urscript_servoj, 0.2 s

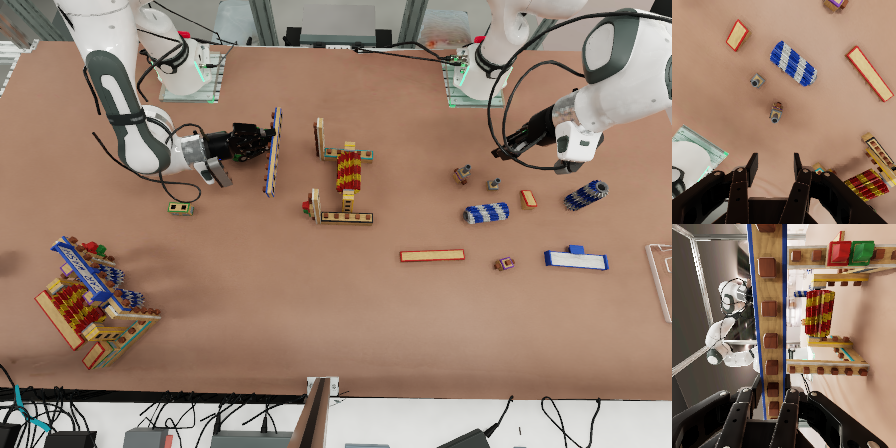R joints 38 24 -24 -139 95 82 -72, 345 -152 206, -24 97 0, 0 0 -100, 31. L joints -21 -11 17 -137 -12 111 -45, 396 438 249, -24 -22 -95, 70 -71 -1, 50. Camera 839 24 935, -32 0 -95, -1 100 0
servoj([0.6699, 0.4251, -0.4195, -2.4217, 1.6525, 1.4262, -1.2534]) # right
rq_move(164) # right
servoj([-0.3618, -0.2004, 0.2932, -2.3900, -0.2141, 1.9439, -0.7795]) # left
rq_move(111) # left

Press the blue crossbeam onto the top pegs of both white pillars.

servoj([0.6676, 0.4385, -0.4255, -2.4148, 1.6526, 1.4162, -1.2578]) # right
rq_move(254) # right
rq_move(109) # left
